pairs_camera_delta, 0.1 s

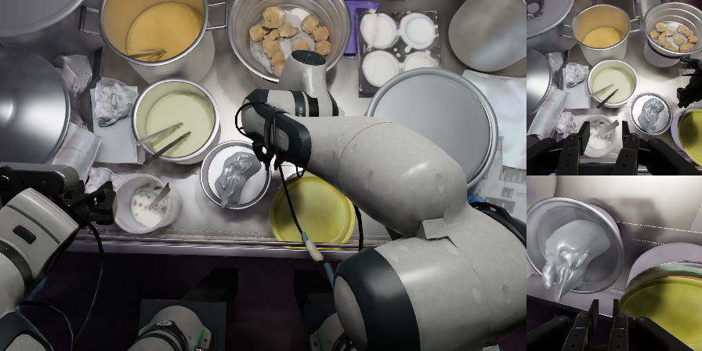R 23 -28 903, -18 57 80, 98 1 22, 22. L -276 21 527, 1 -36 93, 100 5 1, 44. Camera 1113, -1 -13 -99

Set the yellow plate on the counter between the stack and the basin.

R: position x=+27 y=-6 z=+0 rotation rx=-2.0 ry=-6.9 rz=-6.0 grip=+1 | L: position x=+0 y=+0 z=+0 grip=+1
